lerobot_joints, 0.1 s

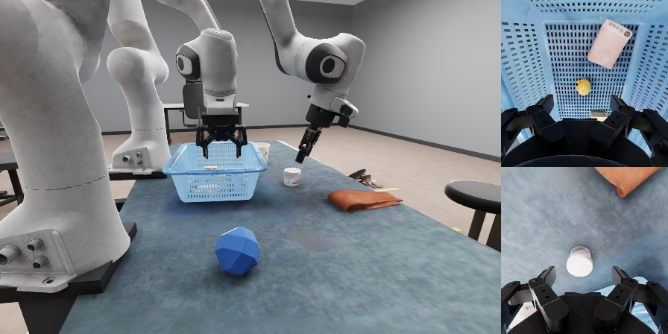R joints 8 28 19 -114 9 130 6, 490 41 97, -27 17 -95, -53 -85 0, 82. L joints -13 -11 -29 -166 9 147 -3, 249 75 99, 0 24 -97, -100 3 0, 85. Camera 240 -663 294, 12 95 -30, 99 -13 0
{"right_j1.pos": 7.9, "right_j2.pos": 27.7, "right_j3.pos": 19.0, "right_j4.pos": -113.5, "right_j5.pos": 8.7, "right_j6.pos": 129.6, "right_j7.pos": 6.1, "right_grip.pos": 97, "left_j1.pos": -12.8, "left_j2.pos": -11.3, "left_j3.pos": -29.5, "left_j4.pos": -166.2, "left_j5.pos": 9.0, "left_j6.pos": 147.0, "left_j7.pos": -2.8, "left_grip.pos": 100}

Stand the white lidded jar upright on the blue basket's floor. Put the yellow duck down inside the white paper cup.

{"right_j1.pos": 7.9, "right_j2.pos": 28.3, "right_j3.pos": 19.5, "right_j4.pos": -112.5, "right_j5.pos": 9.9, "right_j6.pos": 128.5, "right_j7.pos": 6.8, "right_grip.pos": 97, "left_j1.pos": -12.9, "left_j2.pos": -12.0, "left_j3.pos": -29.5, "left_j4.pos": -166.4, "left_j5.pos": 8.9, "left_j6.pos": 146.8, "left_j7.pos": -2.6, "left_grip.pos": 100}
